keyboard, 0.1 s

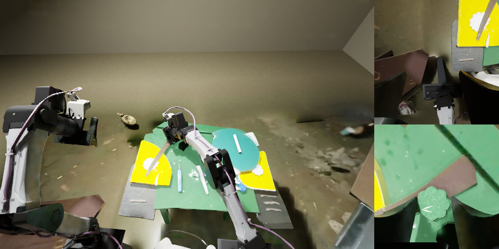R -79 852 596, -49 72 49, 77 9 64, 55. L -382 560 372, 5 88 47, 99 0 -11, 87. Camera 884, 1 77 64, 100 -1 0

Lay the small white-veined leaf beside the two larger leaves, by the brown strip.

R> r3 z7
